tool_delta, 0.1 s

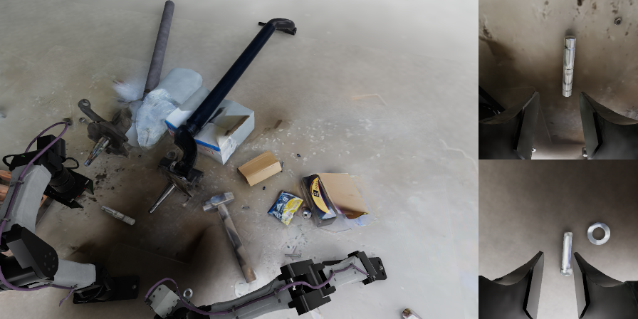R -190 901 28, -53 77 35, 58 3 81, 34. L -521 789 349, -24 97 9, 39 2 92, 46. Camera 945, -1 85 53, 100 1 0

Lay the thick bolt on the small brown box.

R496513498494498499499 L500500500500500500501
